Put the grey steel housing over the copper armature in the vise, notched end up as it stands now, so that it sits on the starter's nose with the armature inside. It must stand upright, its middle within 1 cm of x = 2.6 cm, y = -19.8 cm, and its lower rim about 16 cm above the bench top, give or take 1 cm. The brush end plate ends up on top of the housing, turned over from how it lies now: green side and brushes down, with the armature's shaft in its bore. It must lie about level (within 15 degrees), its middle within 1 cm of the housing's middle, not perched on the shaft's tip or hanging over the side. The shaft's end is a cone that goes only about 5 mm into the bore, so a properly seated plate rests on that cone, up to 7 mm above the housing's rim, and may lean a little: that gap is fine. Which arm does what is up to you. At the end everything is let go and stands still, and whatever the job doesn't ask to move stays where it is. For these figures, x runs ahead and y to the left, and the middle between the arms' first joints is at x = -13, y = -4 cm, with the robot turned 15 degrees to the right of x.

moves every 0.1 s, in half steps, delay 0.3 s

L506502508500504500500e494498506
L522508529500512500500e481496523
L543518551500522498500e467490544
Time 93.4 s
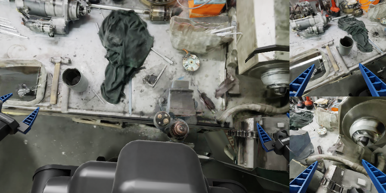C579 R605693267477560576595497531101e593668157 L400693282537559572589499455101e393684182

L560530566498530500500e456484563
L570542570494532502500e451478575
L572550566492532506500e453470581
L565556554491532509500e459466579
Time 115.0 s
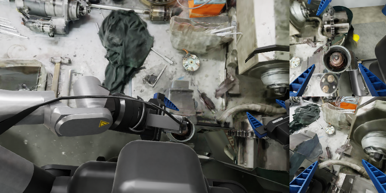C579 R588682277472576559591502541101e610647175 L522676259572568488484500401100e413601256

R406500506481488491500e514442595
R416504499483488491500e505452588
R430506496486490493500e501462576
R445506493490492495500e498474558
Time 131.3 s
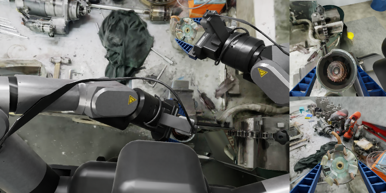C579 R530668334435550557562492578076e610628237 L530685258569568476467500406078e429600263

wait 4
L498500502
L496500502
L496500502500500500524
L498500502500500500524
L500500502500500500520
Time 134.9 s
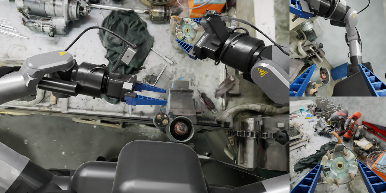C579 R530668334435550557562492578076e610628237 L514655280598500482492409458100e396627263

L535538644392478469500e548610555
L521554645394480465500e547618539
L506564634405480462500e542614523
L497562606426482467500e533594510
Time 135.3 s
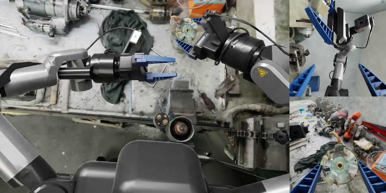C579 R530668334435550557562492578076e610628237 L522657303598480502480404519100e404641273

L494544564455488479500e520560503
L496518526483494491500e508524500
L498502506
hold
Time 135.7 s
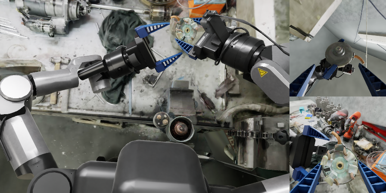C579 R530668334435550557562492578076e610628237 L523668327589467531455438565100e411660278

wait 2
L523492511e517500509
L562476526e547498521
L574466525e556496523
L541478509e531496512
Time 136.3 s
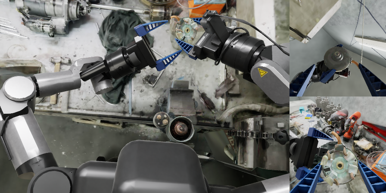C579 R530668334435550557562492578076e610628237 L523670329588466534452443567100e413663279

L510494503
hold
hold
hold
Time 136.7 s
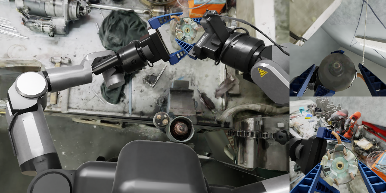C579 R530668334435550557562492578076e610628237 L533665333588466534452443566100e420663282

hold
L500502500498500500460
L500502500498500500460
L500502498500502502460
L500500500500500500460
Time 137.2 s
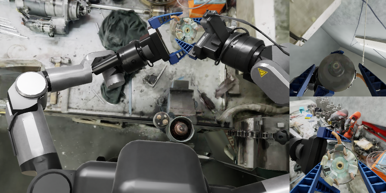C579 R530668334435550557562492578076e610628237 L533665333588466534452443566094e420662282

L500500500500500500460
L500500500500500500460
hold
hold
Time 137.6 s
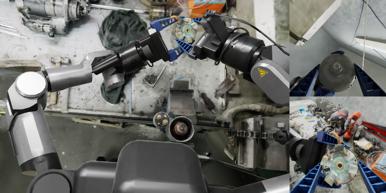C579 R530668334435550557562492578076e610628237 L533666333588466533453443567077e420662282

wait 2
R500500500500500500526
R500500500500500500526
R500500500500500500523
R500500500500500500506
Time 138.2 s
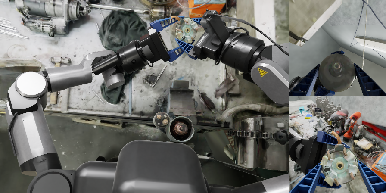C579 R530668334435550557562492578078e610628237 L533666333588466533453443567077e420662282

hold
hold
hold
hold
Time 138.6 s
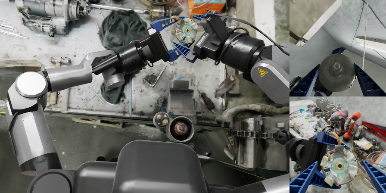C579 R530668334435550557562492578100e610628237 L533666333588466533453443567077e420662282

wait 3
R506502496e504500494
R523502481500498496500e511498477
R548504459499496490500e517496453
R566506436499494486500e524494428
R577506415499492484500e524494408
R580504395499490482500e521496392
R575502379499488484500e514498379
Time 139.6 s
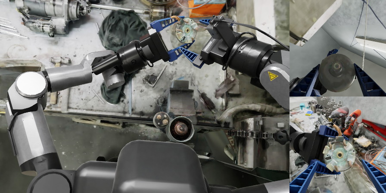C579 R537668328436553556560489580100e612628230 L533666333588466533453443567077e420662282

R562502366499484486500e504502373
R547502359501480488500e492506370
R531500356503478492500e480512371
R515498361504478494500e470516378
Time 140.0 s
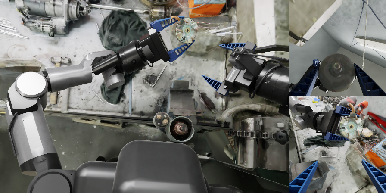C579 R552669305438561549550482585100e616627208 L533666333588466533453443567077e420662282

R502496372506480496500e463518392
R493496386506480500500e460518404
R486496409506484502500e463516424
R486496433506488500500e469514446
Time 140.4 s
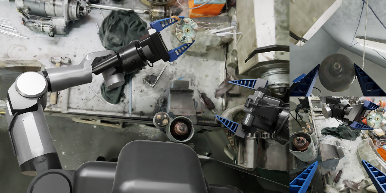C579 R557669277434564540534477591100e612629184 L533666333588466533453443567077e420662282

R489498459504492500500e480510467
R495500484e493504488
R498500496
hold
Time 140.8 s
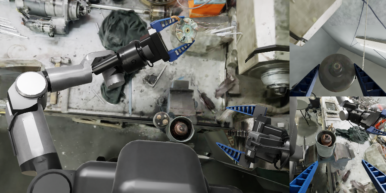C579 R555668260430562536524473593100e605632170 L533666333588466533453443567077e420662282

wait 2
L503496492504502502490e500494500
L518486469519506509490e500482504
L534476434537512520490e500464506
L546470401554518527490e500444506
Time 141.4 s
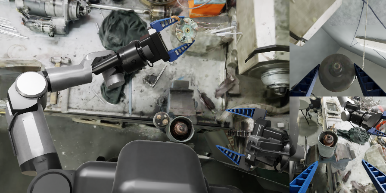C579 R555668259430562536524473593100e604633168 L533666333588466533453442567077e420661282

L546470377570522530490e502430504
L543478359584526533490e504418502
L531492352596528534490e504408494
L515506351606530529490e501402486
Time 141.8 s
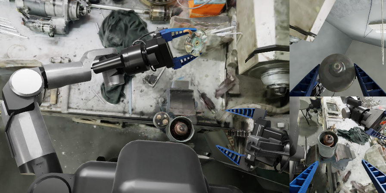C579 R554668259430562536523473593100e604633168 L540661318595472515469418548077e420653283

L497520358612532527490e499402478
L482532373612532523490e496404470
L469536392611534517490e496408462
L460540410609536513490e493414456
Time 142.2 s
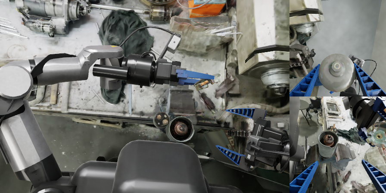C579 R554668259430562536523473593100e604633168 L545661287598496482493402482077e421635281

L456538431603536510490e491424454
L455534449591534506490e489436455
L460528462578530503490e489448457
L466522476564526502490e492458462
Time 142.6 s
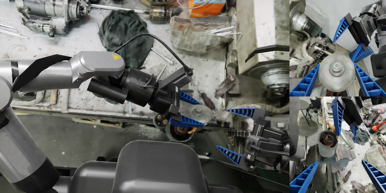C579 R554668259430562536523473593100e604633168 L539668266590529468488444418077e420618274

L475516484546520503490e492472472
L484510495526510502490e495484482
L494504498510502499490e498494492
hold
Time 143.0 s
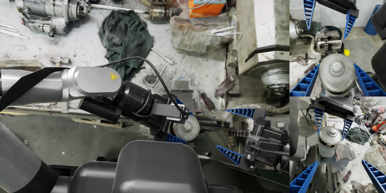C579 R554668259430562536523473593100e604633168 L531674258583547469469492405077e418608266

hold
L498500504
L498500504
hold
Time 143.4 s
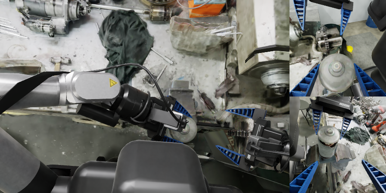C579 R554668259430562536523473593100e604633168 L530674257582550471466500406077e417606264

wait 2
L500504500
L500506500
L500508498
L500508498
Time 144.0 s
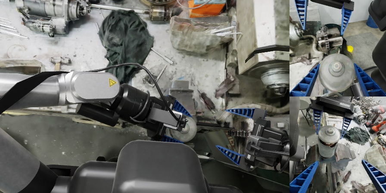C579 R554668259430562536523473593100e604633168 L530674258582550471467500406077e417606264

L500506496
L500504496
L500504496
L502506498
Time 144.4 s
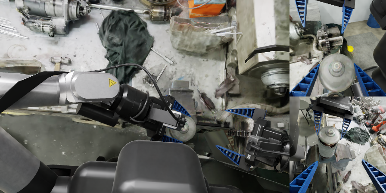C579 R554668259430562536523473593100e604633168 L530676258582550472467500405077e417607265

L502506498
L500506498
L500506498
L502508498
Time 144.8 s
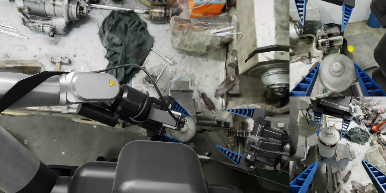C579 R554668259430562536523473593100e604633168 L530677258582550472467500405076e417607265

L502506496
hold
hold
hold
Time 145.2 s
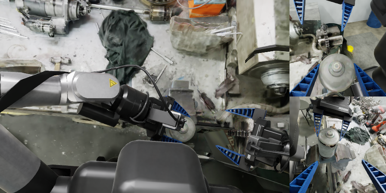C579 R554668259430562536523473593100e604633168 L530678258582550471467500406076e417608266

L500500500500502500525
L500500500500502500525
L500502500500500500522
hold
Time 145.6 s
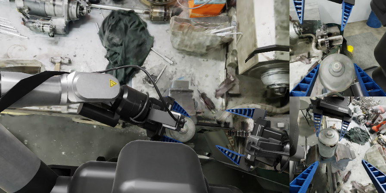C579 R554668259430562536523473593100e604633168 L530678258582550471467500406079e417608266

hold
hold
hold
L494490502
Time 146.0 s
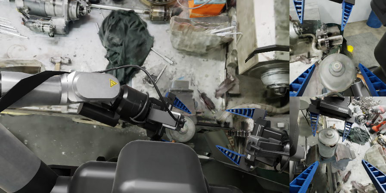C579 R554668259430562536523473593100e604633168 L529678258582550471467500406100e417608266

L486482505
L483478511
L483478511
L483478511
L481478511
L481478511
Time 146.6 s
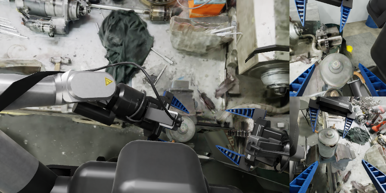C579 R554668259430562536523473593100e604633168 L527675258582550470466499406100e415607263

L483478511
L483478509
L483478509
L489486509
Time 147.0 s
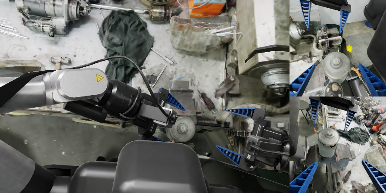C579 R554668259430562536523473593100e604633168 L523670260582550470466499406100e412605259

L496494506
hold
hold
hold
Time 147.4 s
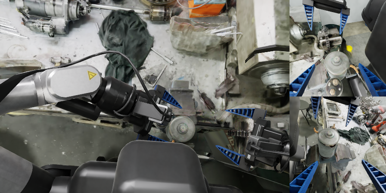C579 R554668259430562536523473593100e604633168 L521667261582550471466500406100e410604257

hold
hold
hold
hold
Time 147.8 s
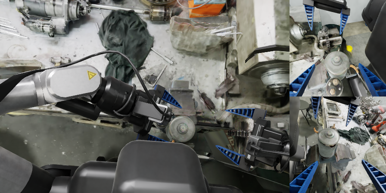C579 R554668259430562536523473593100e604633168 L521667261582550471467500406100e410604256

hold
hold
hold
hold
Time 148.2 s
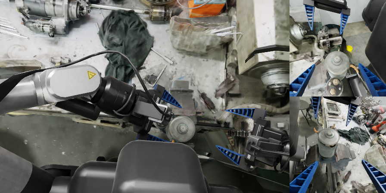C579 R554668259430562536523473593100e604633168 L521667261582550471467500406100e410604256

hold
hold
hold
hold
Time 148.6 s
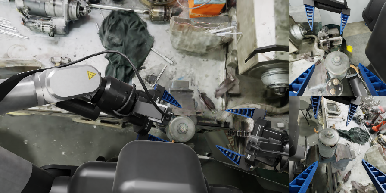C579 R554668259430562536523473593100e604633168 L521667261582550471467500406100e410604256

done
